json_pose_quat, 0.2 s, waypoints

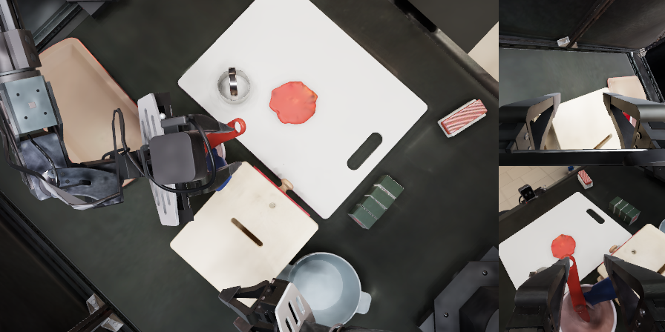R 100 -28 200, -71 42 -56, 57 81 -12, 39. L 252 125 161, 54 -66 -53, -33 -74 59, 53. Camera 131 37 741, -6 -6 -100, -69 72 0
{"right": {"position": [0.100, -0.028, 0.200], "rotation": [0.460, -0.292, -0.834, -0.091], "gripper": 0.039}, "left": {"position": [0.252, 0.125, 0.161], "rotation": [0.357, 0.873, -0.052, 0.328], "gripper": 0.053}}

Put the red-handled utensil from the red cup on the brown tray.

{"right": {"position": [0.111, -0.055, 0.198], "rotation": [0.518, -0.189, -0.834, -0.040], "gripper": 0.038}}
